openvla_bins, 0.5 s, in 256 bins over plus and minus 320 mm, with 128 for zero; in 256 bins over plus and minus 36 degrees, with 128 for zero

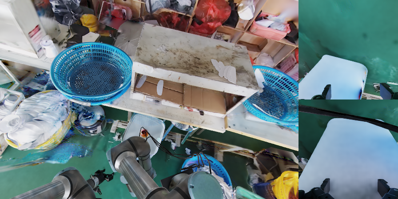R -118 495 1330, 14 -10 99, -93 -36 9, 88. L -340 616 1306, 37 3 93, -91 -16 37, 88. Camera 1703, 13 -54 -83

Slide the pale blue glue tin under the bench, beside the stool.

136 122 132 130 122 119 255 128 128 128 128 128 128 255
